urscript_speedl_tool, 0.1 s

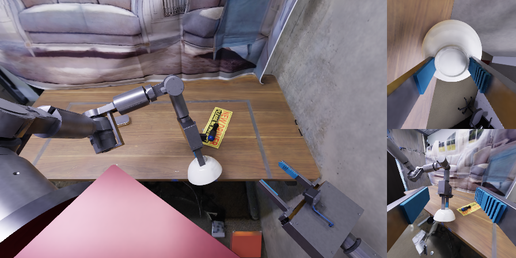R 198 426 193, -61 -1 79, 79 -1 61, 74. L 22 624 354, 31 84 -44, 24 -52 -82, 52. Base. Head 34 52. Camera 744, 0 78 62, 100 0 0

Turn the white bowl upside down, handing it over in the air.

speedl(in_tool([0.000, 0.000, 0.000, 0.00, 0.00, 0.00]), a=5) # right
rq_move(0) # right
speedl(in_tool([-0.148, -0.252, -0.072, 1.18, -0.55, 0.61]), a=5) # left
rq_move(218) # left
set_base([0.000, 0.000, 0.00])
set_head([0.00, 0.00])
